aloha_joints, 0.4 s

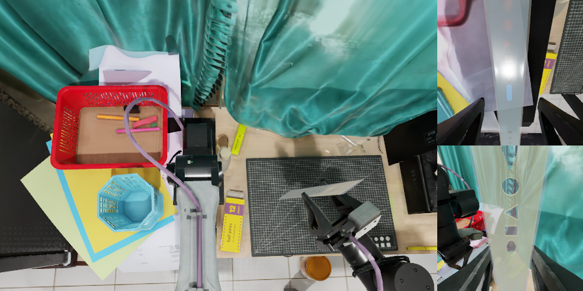R joints 30 85 35 49 -2 0, 379 8 213, 85 53 -2, 53 -85 1, 39. L joints 1 122 96 -66 0 1, 401 224 35, -2 -1 -100, -1 -100 1, 57. Camera 318 216 768, 26 -5 -96, -2 -100 5
[0.017, 2.127, 1.679, -1.146, 0.005, 0.023, 0.64, 0.532, 1.488, 0.609, 0.858, -0.028, -0.004, 0.43]

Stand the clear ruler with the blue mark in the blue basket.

[0.020, 2.145, 1.600, -1.031, 0.005, 0.028, 0.64, 0.532, 1.488, 0.609, 0.858, -0.028, -0.004, 0.31]
